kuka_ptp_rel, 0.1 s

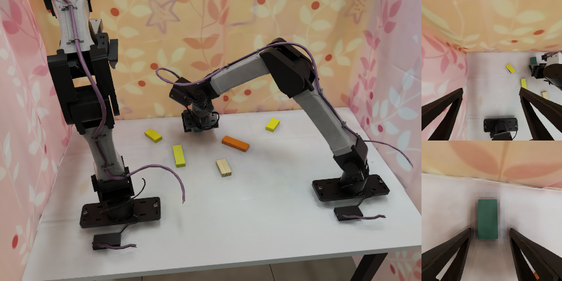R joints 56 134 98 -35 24 47, 344 72 17, 50 1 -87, 7 -100 3, 61. L joints 12 75 91 -79 6 12, 281 351 305, 46 -1 -89, -3 -100 0, 90. Camera -571 159 731, 76 -11 -64, -14 -99 0

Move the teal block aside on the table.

R: PTP_REL {A1 0.00, A2 -0.11, A3 -0.14, A4 0.09, A5 0.00, A6 0.00}
R: GRIP(59.8)
